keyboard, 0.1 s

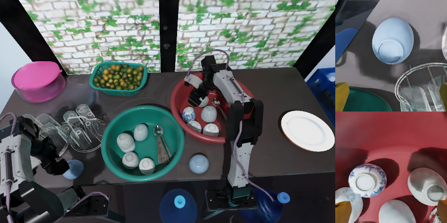R 136 728 595, -29 93 24, 54 -5 84, 87. L -448 718 262, 6 100 6, -70 0 71, 93. Camera 865, -1 82 57, 100 1 0

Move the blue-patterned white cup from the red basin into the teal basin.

R> a2 s4 x1 L> x1
